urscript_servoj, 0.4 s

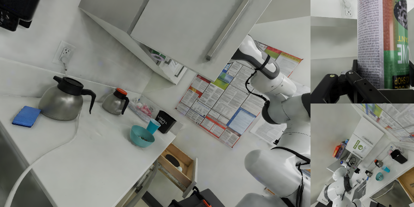R joints -74 39 116 -112 -29 151 1, 578 333 587, 51 68 -52, -74 66 13, 66. Camera 73 659 381, 70 -70 -15, -54 -65 53
servoj([-1.2856, 0.6824, 2.0175, -1.9626, -0.5003, 2.6289, 0.0141])
rq_move(64)

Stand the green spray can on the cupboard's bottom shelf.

servoj([-1.0587, 0.5203, 1.8006, -1.7256, -0.5069, 2.7391, -0.0163])
rq_move(181)
